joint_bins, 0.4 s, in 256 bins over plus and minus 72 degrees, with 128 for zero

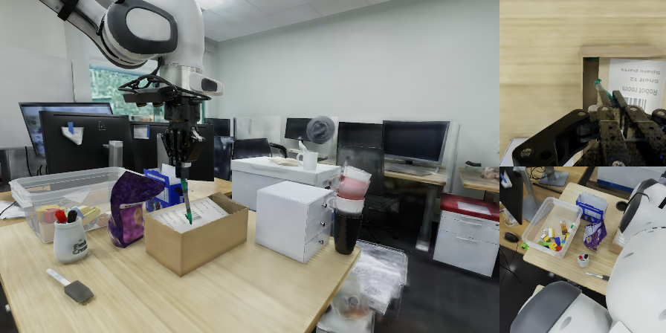R joints -2 -5 -18 -124 -1 119 -14, 487 -175 240, -1 1 -100, 9 100 1, 10. Camera 138 -597 360, 81 56 -19, 57 -82 3

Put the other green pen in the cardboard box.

127 136 128 121 131 143 125 0
